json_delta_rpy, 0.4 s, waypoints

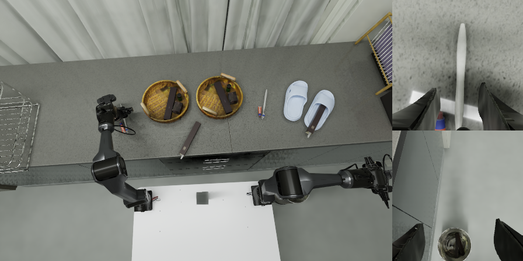R 22 -678 174, 7 -67 -74, -99 -10 0, 60. L 412 385 49, 40 11 -91, 29 -96 0, 32. Camera -43 -8 1017, 33 2 -94, -5 -100 -3

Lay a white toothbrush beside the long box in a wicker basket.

{"right": {"position": {"x": 0.0, "y": 0.0, "z": 0.1}, "rotation": {"roll": 0.1, "pitch": 0.0, "yaw": 0.0}}, "left": {"position": {"x": 0.0, "y": -2.1, "z": -21.2}, "rotation": {"roll": -0.2, "pitch": 0.8, "yaw": -0.2}}}
